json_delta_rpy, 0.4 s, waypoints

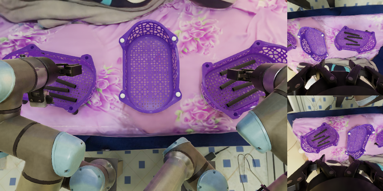R 369 -294 430, 45 1 -89, 1 100 1, 88. L 371 283 446, 49 -2 -87, 3 100 -1, 88. Camera 121 13 1039, 26 2 -96, 3 -100 -2

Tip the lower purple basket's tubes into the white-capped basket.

{"left": {"position": {"x": 22.5, "y": 16.4, "z": -20.4}, "rotation": {"roll": 0.0, "pitch": 0.7, "yaw": 4.0}, "grip": 0.85}}
